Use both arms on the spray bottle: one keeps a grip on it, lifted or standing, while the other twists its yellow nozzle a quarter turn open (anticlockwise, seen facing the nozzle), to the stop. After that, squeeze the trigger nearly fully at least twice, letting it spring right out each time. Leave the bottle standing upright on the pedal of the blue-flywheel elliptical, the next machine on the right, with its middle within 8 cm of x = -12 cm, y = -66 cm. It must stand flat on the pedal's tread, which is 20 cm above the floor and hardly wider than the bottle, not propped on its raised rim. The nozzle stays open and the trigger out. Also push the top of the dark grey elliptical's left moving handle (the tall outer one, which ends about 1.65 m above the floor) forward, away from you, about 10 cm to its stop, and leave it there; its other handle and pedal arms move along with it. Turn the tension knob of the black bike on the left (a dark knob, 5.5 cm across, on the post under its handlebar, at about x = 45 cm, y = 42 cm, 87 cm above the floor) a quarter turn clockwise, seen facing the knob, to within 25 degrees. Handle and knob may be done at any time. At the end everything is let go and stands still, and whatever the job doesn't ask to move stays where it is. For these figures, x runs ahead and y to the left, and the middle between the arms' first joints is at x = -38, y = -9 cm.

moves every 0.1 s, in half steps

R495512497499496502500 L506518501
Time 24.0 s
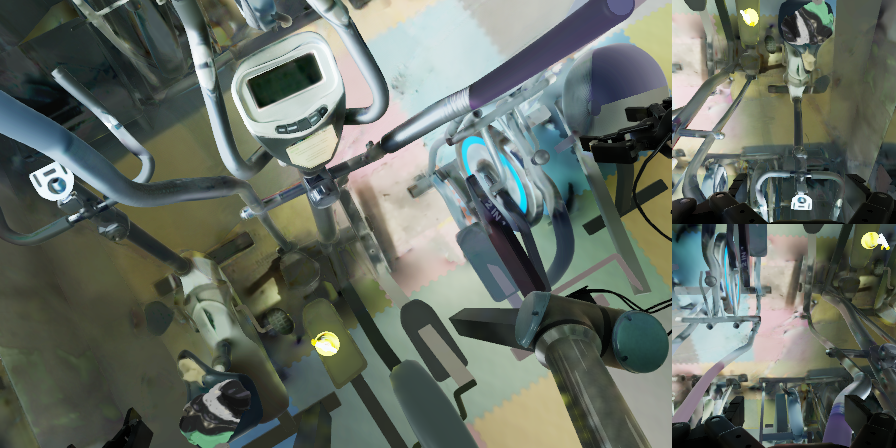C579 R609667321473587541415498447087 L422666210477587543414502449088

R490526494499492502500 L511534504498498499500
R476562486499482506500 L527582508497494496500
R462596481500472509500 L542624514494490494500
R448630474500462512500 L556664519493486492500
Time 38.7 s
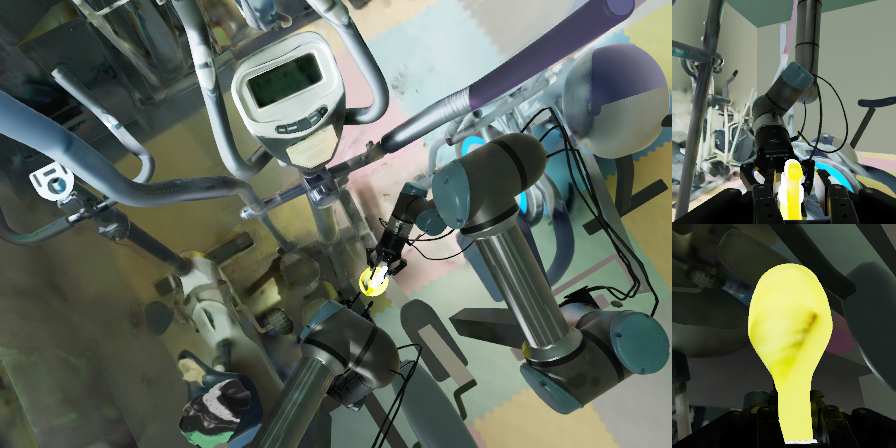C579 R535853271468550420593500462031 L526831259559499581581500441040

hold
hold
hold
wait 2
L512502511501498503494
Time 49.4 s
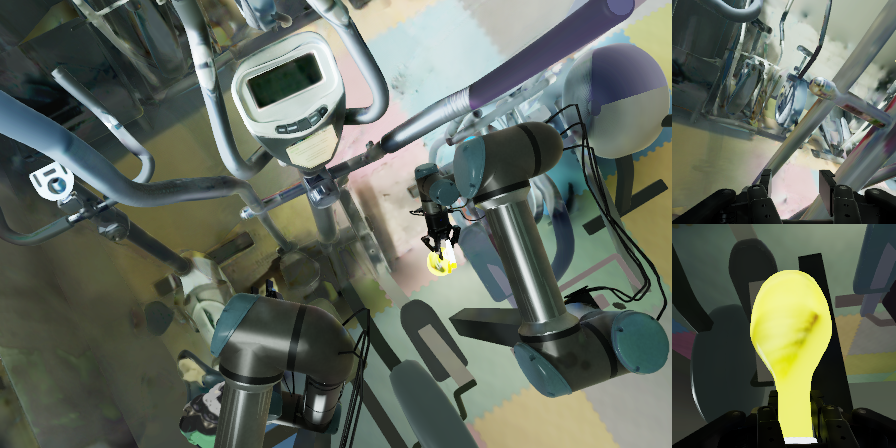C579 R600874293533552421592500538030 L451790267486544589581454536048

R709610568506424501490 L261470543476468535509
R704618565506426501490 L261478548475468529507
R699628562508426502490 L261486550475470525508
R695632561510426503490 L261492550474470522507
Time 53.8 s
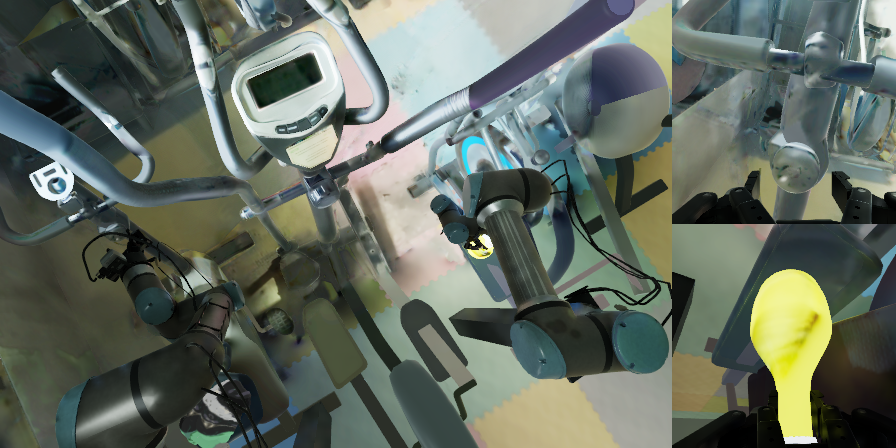C579 R654932311572557461550496587030 L355797297442557558568494573068

R500498500500500500520
R500498500502500501520
R487488507502500501520
R473476515502500501520
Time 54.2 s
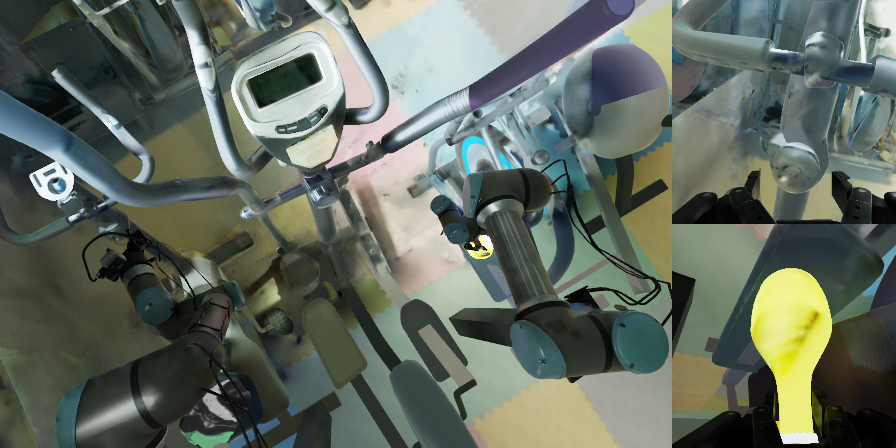C579 R653931311572557461550496587043 L355797297442557558568494573068

R436448537500500500516
R404424554
R388410561500502500514
R382404565500502500514
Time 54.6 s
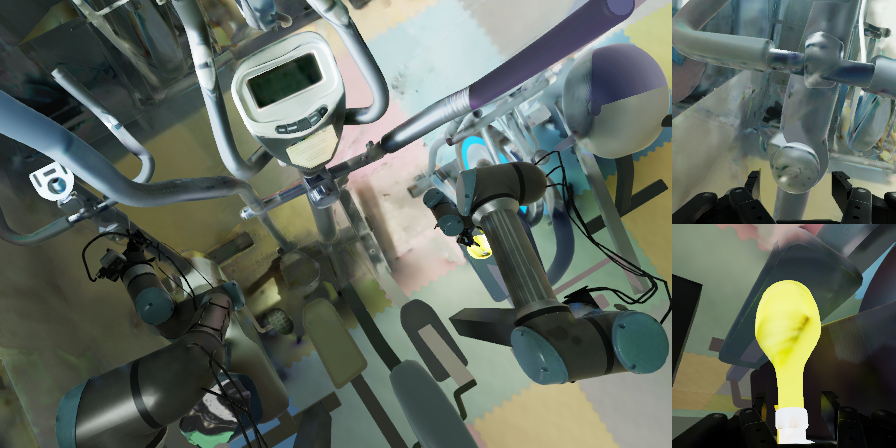C579 R644924316572557461550496587053 L355797297442557559568494573068

R399418554500502500517
R418434544500500500517
R445456529500500500506
R467474518500500500505
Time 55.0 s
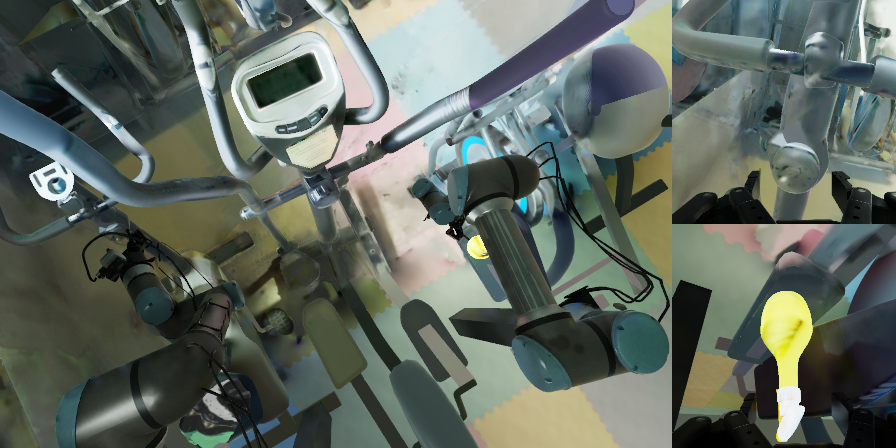C579 R634916322572557461550496586069 L355797297442556559568494573068

R481486510
R490492506
R495496504
R496498503
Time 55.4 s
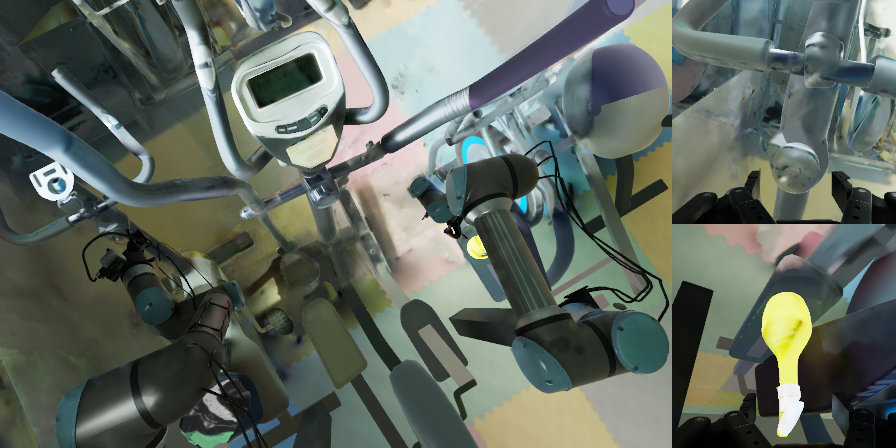C579 R632914322572557461550496586070 L355797297442556559568494573068

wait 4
L493508508
L486516517
L479524525
L474532531
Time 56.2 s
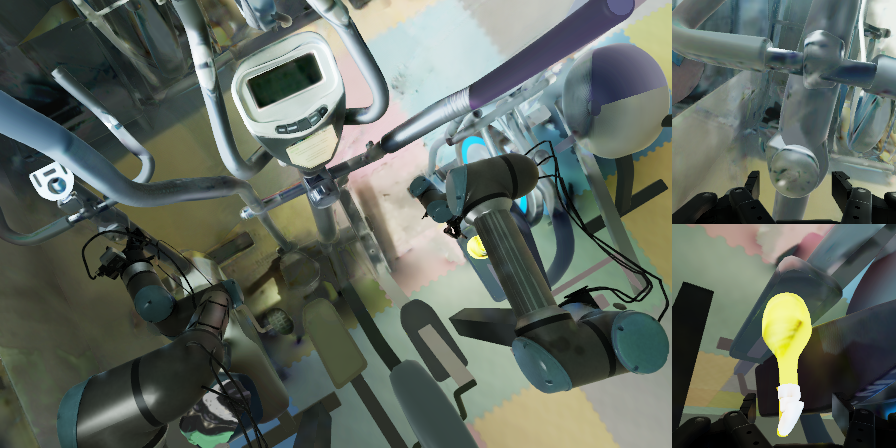C579 R632914323572557461550496586070 L354798299442556559568494573068

L474530531
L476528528
L478522515498500499489
L480516503498500499489
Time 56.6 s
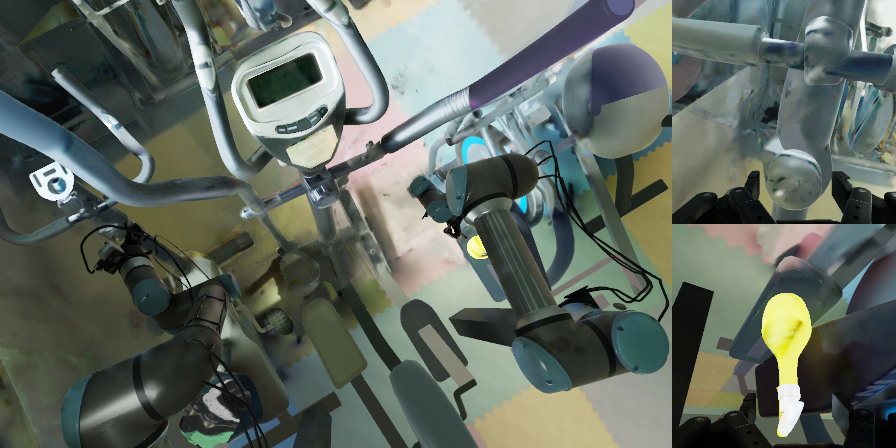C579 R632914323572557461550496586070 L351801302442556559568494573068

L484510496498500499489
L490508494
L494506494495504504495
L494504494491508509500
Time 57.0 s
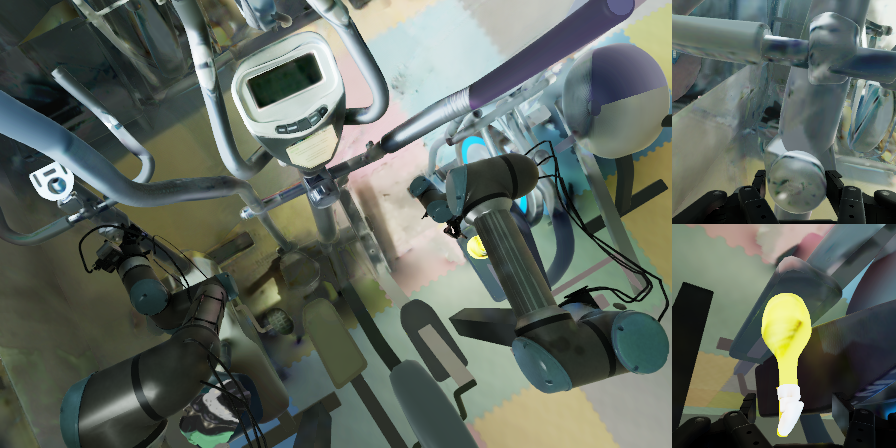C579 R632914323572557461550496586070 L350802302442557559569495573058

L494504494478520522500
L496502495465532533500
L495502497453544547500
L495500497443554557500
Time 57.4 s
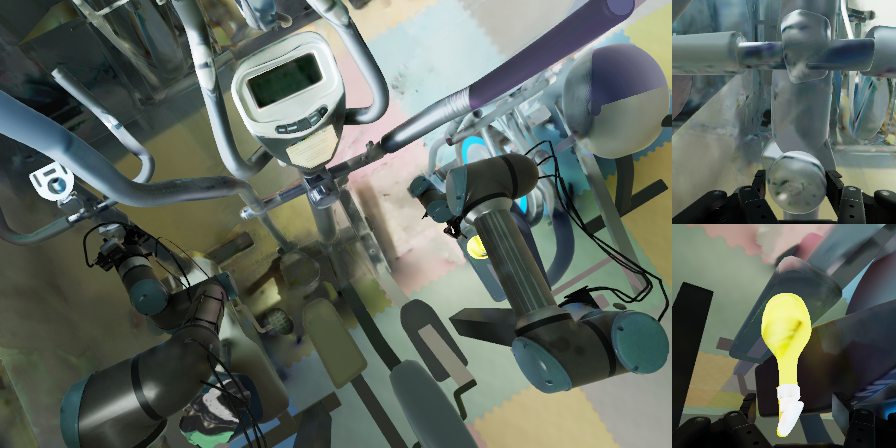C579 R632914323572557461550496586070 L350802302442556559577512563058

L495500497437560563500
L496500500433562568500
L496500500432564570500
L496500500430566569500
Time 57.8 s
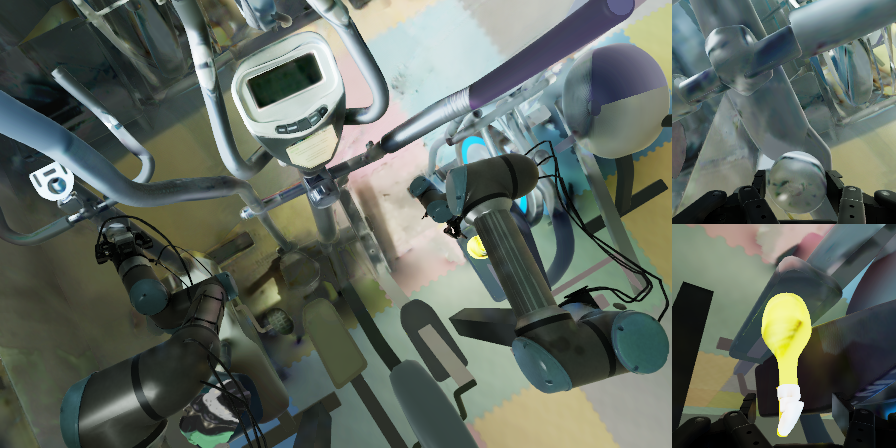C579 R632914323572557461550496586070 L350802303443557559581547534058

L496498500429566570500
L496498500429566570500
L497498501432564570500
L497496501435564567500
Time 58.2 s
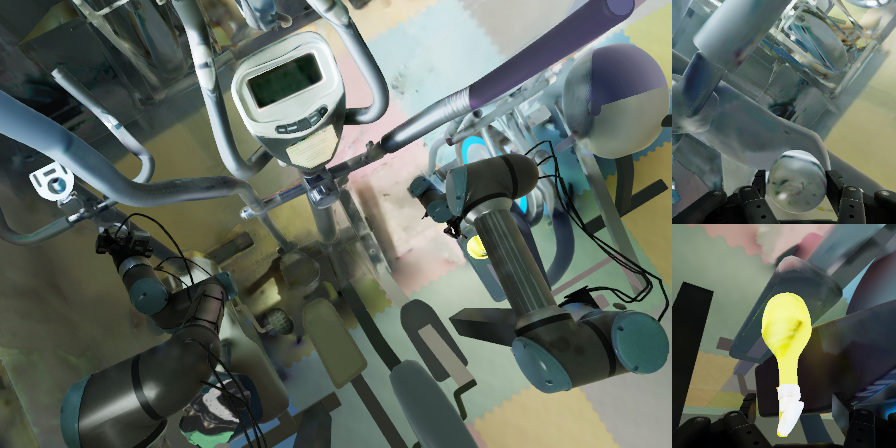C579 R632914323572557461550496586070 L350802303442557558568573495058

L499494502442556559500
L499494502450550552500
L499494502462538540500
L499494502472528530500
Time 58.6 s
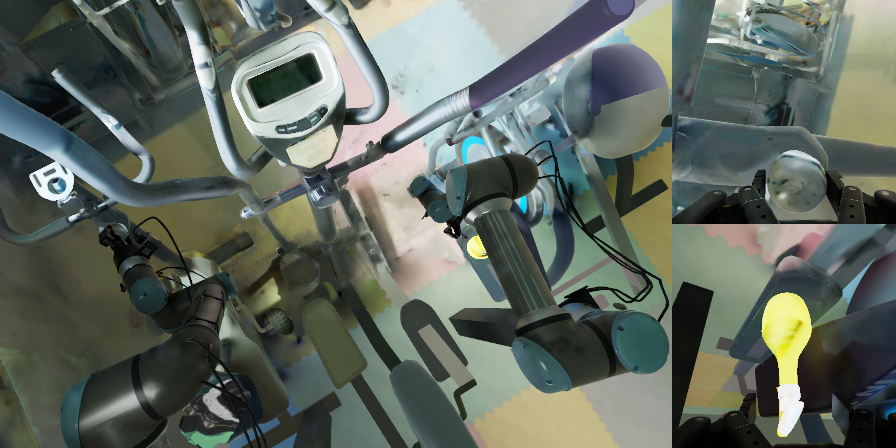C579 R632914323572557461550496586070 L350802303442557558546582465058

L499494502482518520500
L499494502491510511500
L499494502496504507500
L499494502
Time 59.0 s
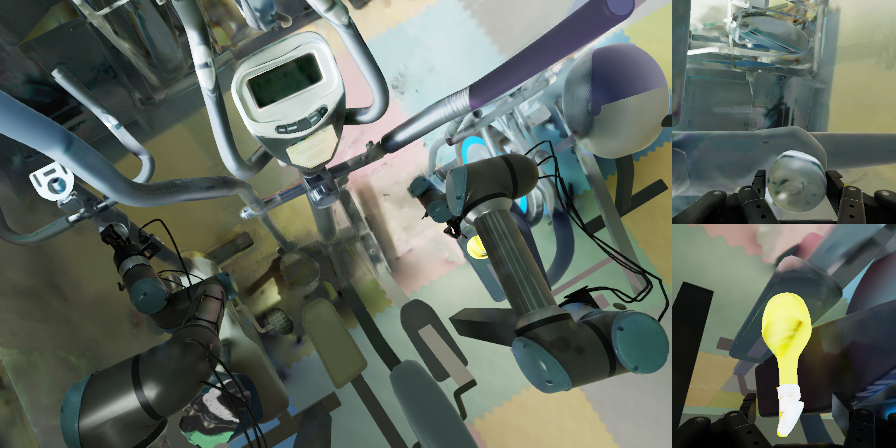C579 R632914323572557461550496586070 L350802303442557558539582458058

L498494503
L498494503
L498494503
L498494503
L498494503
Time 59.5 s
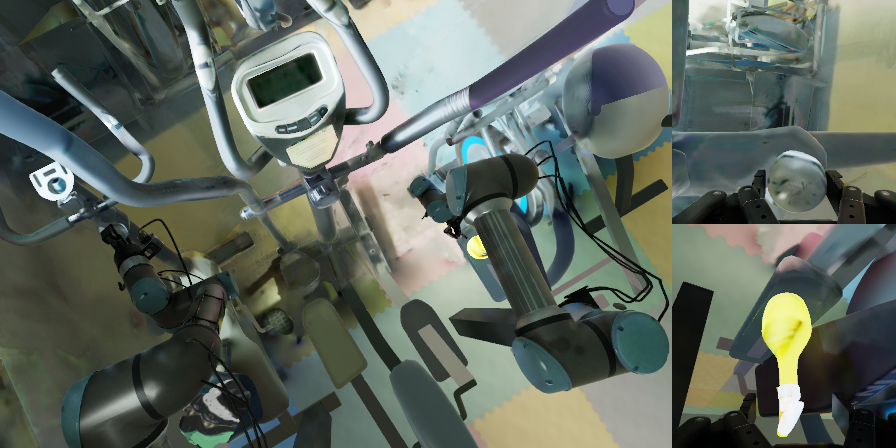C579 R632914323572557461550496586070 L350802303442557558538582457058

L500498500500500500510
L501500498500500500510
L511490488500500500510
L522480478500500500510
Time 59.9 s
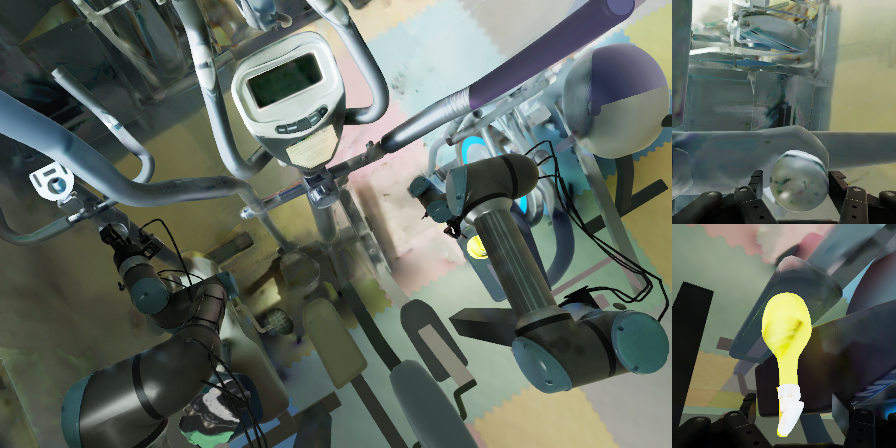C579 R632914323572557461550496586070 L350801302441557558538582458065

L552456449497504505500
L577430424495508513500
L601404401492514523500
L616384386490518531500
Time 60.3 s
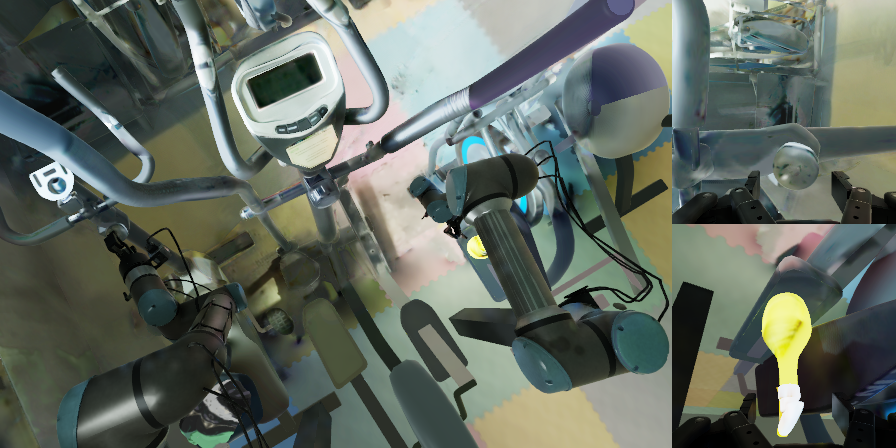C579 R632914323572557461550496586070 L358794295440555559532583456068

L620362388486522538491
L620344395483524543491
L612326414482526549486
L605312430480528553486
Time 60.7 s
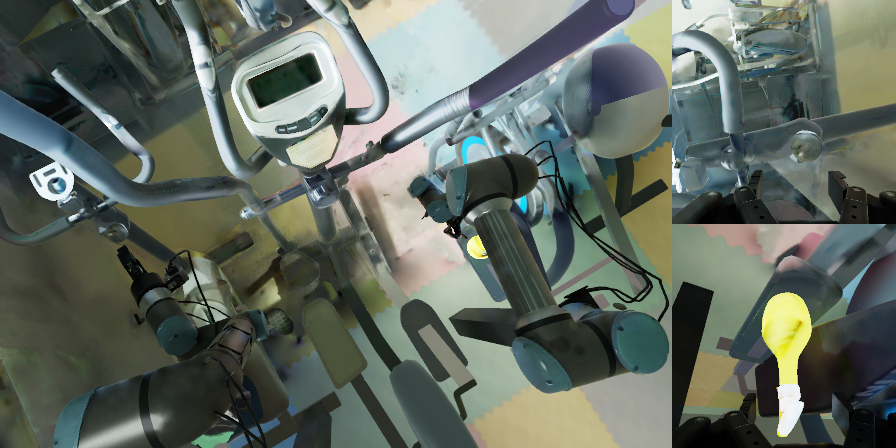C579 R632914323572557461550496586070 L372776283437547562513585448061

L594300450479530555485
L588292462478530556489
L581288474477532558486
L577286481479532559488
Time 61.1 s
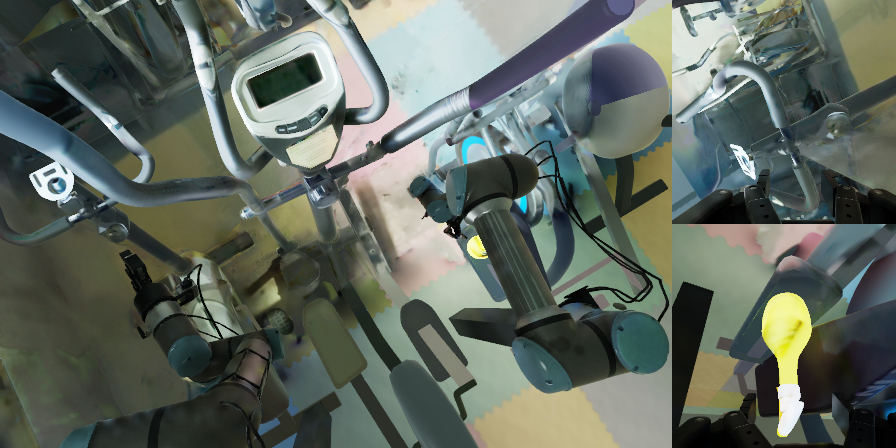C579 R632914323572557461550496586070 L383751278435538566486580441049

L574284486479532559486
L573282488478532561489
L572282490478532561486
L571282491476532560489
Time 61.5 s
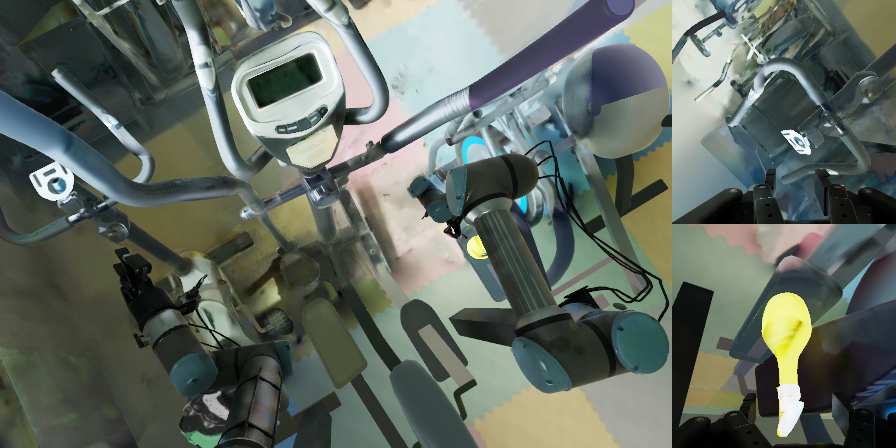C579 R632914323572557461550496586070 L391724277436527572459567438038

L569282495477532558487
L567282498477532558489
L565282502478532556488
L564282508478530556491
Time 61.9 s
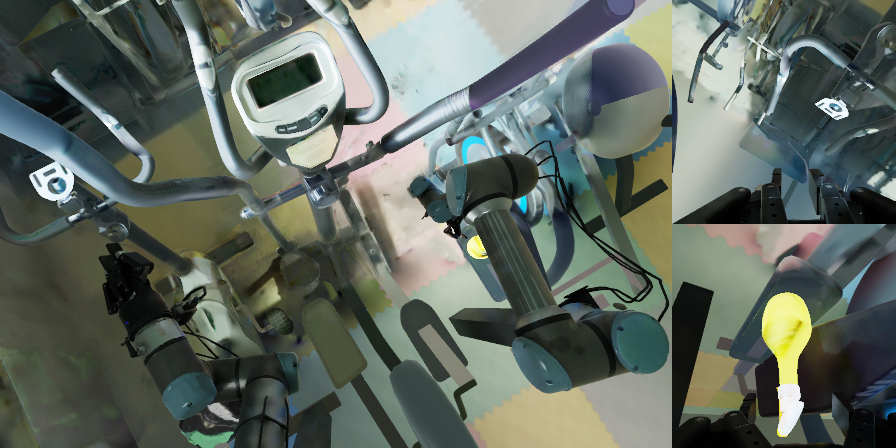C579 R632914323572557461550496586070 L399697277441519578437549440027

L560280515480530553490
L556278522480528553493
L549280532482528549494
L544280540483526548500
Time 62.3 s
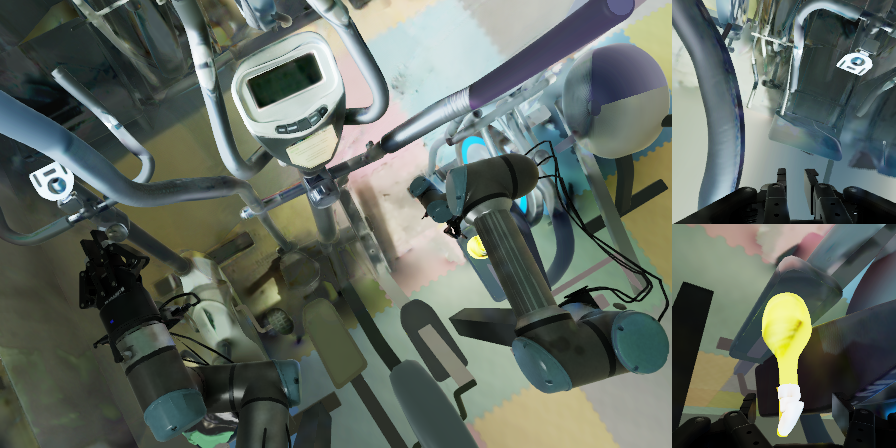C579 R632914323572557461550496586070 L405674279446514583423531444020

L535282552483524543500
L529284559484522541500
L523302558487520536500
L517322555487518532500
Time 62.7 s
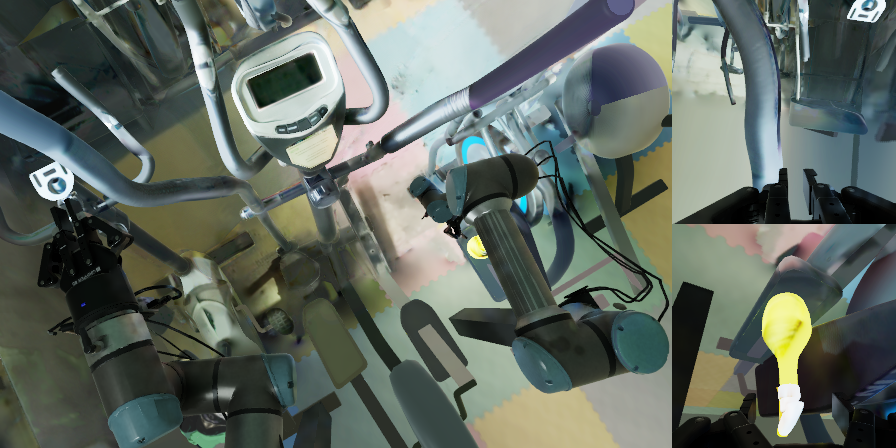C579 R632914323572557461550496586070 L409648286452510587414512451018

L512362544491514525500
L508396534492510518500
L506434522493506512500
L502462513496504507500
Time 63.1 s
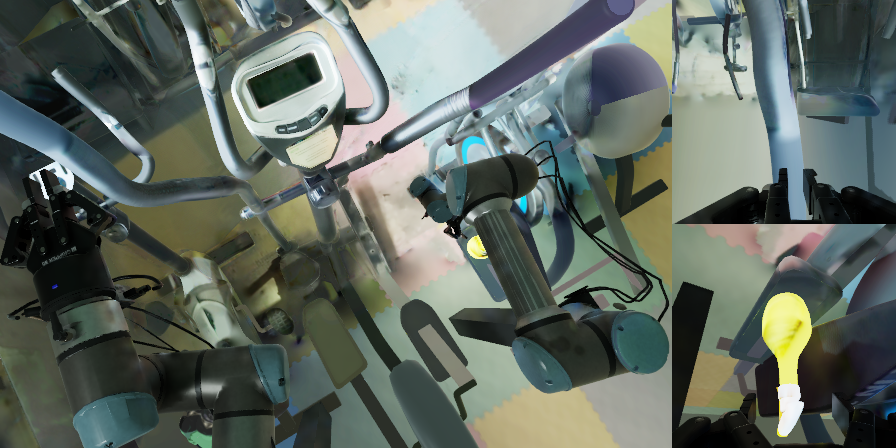C579 R632914323572557461550496586070 L411631291456508589410501456018

L502482505
L501494503
hold
hold
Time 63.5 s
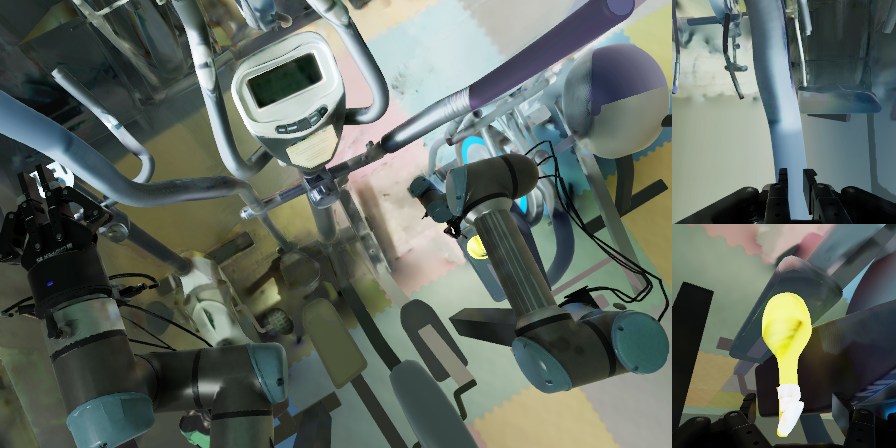C579 R632914323572557461550496586070 L411629292457508590410500456018

hold
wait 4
L496500507
L495502513
L489504533
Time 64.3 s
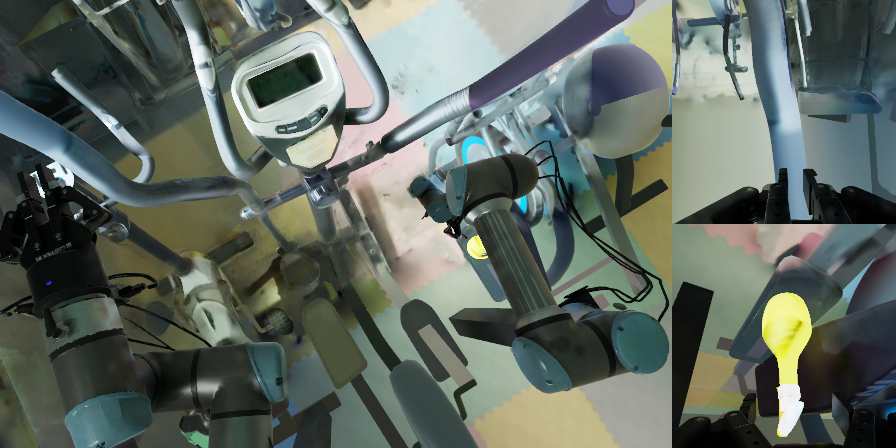C579 R632914323572557461550496586070 L411629292457509590410500457018

L482506549
L478506556
L476504560
L479504550
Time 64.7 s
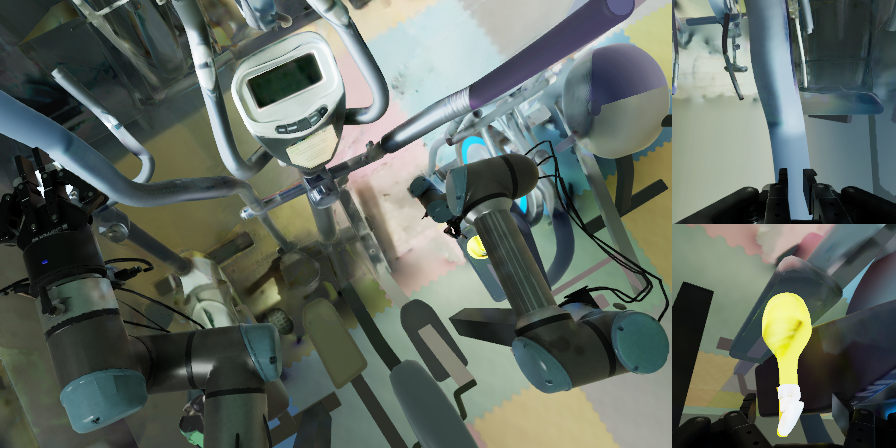C579 R632914323572557461550496586070 L409630298457509590410500456018

L482504540
L486504529
L491502520
L494502515
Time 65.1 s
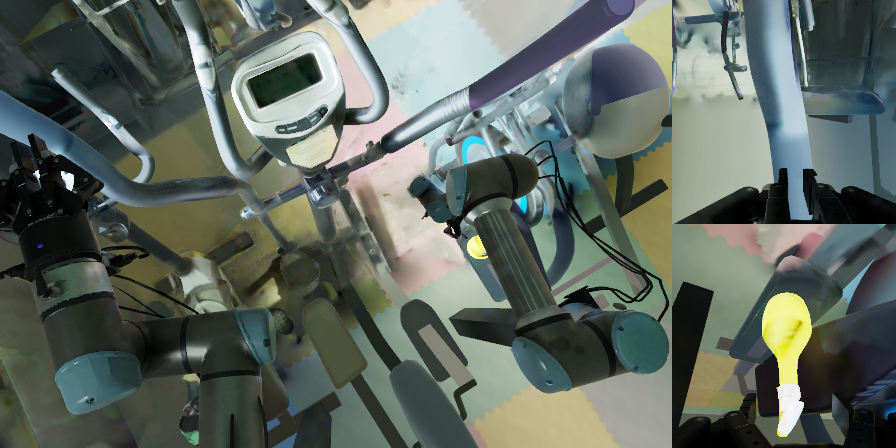C579 R632914323572557461550496586070 L407630302457509590410500456018

L495502513
L496502511
L496502511
L496502511
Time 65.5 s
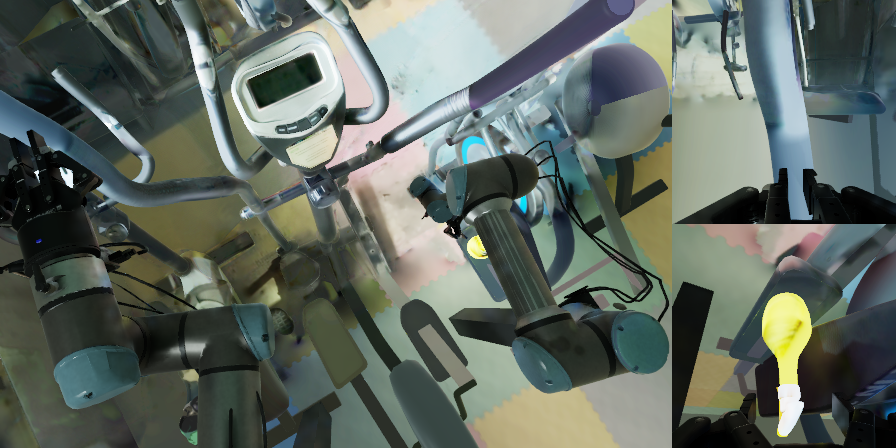C579 R632914323572557461550496586070 L406630303457509590410500457018

L496502511
L500500500
hold
L501500498
L502500497
L502500497
L502502497
hold
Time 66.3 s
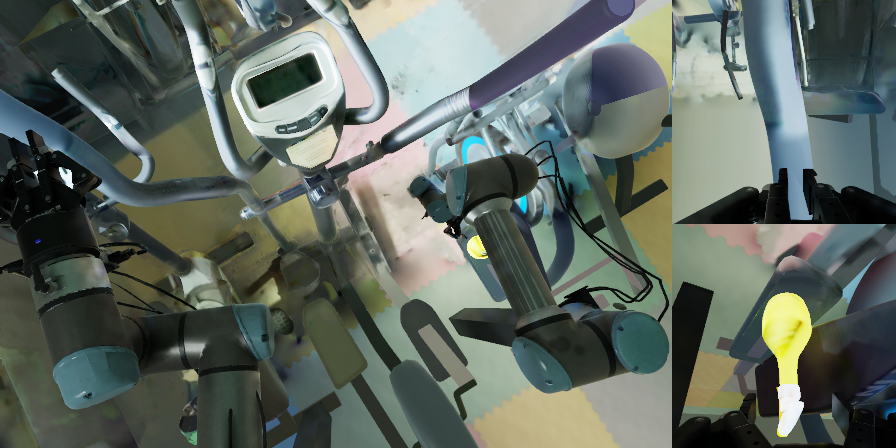C579 R632914323572557461550496586070 L406630303457509590410500456018

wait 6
L499500502
L497500505
L495502509
L493502512
L492504514
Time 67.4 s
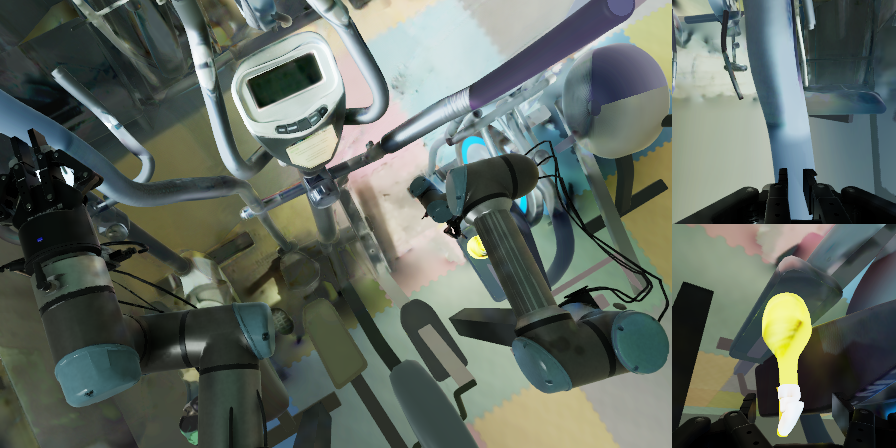C579 R632914323572557461550496586070 L406630304457509590410500457018

L490504517
L500500500
hold
L502500497
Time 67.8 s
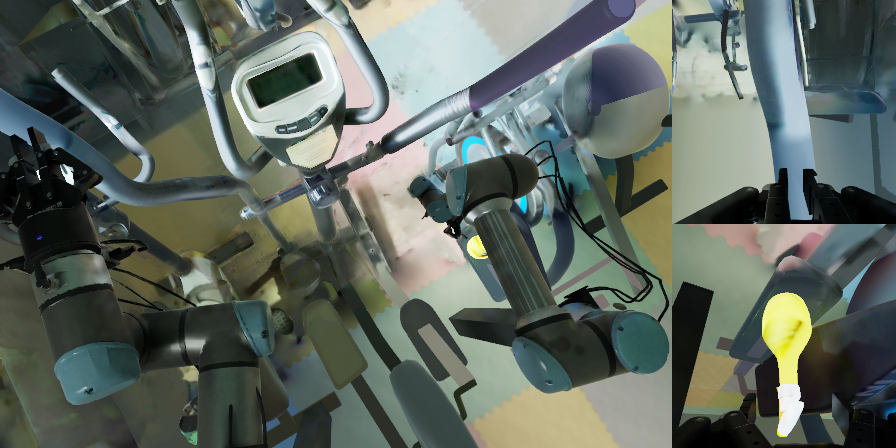C579 R632914323572557461550496586070 L406630304457508590410500457018

L502500497
L502498497
hold
hold
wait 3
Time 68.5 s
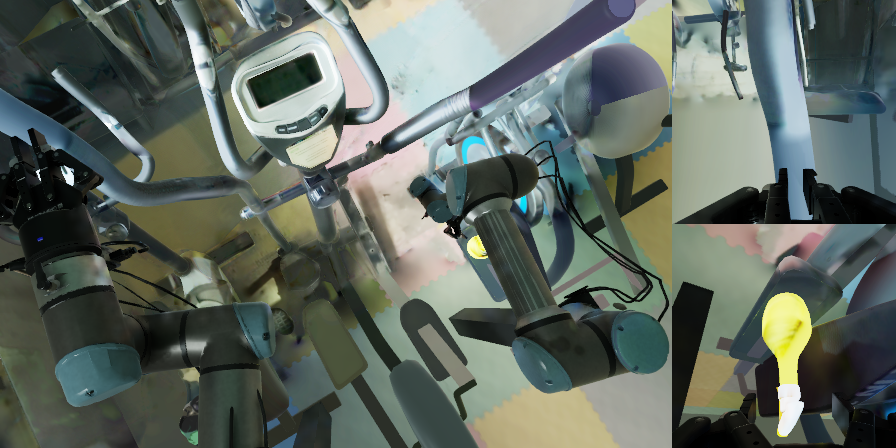C579 R632914323572557461550496586070 L407630304457509590410500456018

hold
L499502502
L498502503
L497502505
L495502509
L494502510
L491502511
L489502517
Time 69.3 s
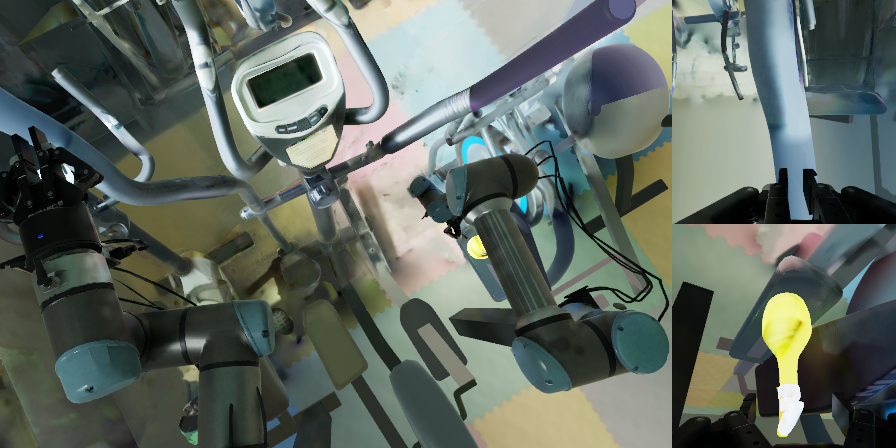C579 R632914323572557461550496586070 L406630305457509590410500457018

L488504518
L485506523
L484506528
L482508533
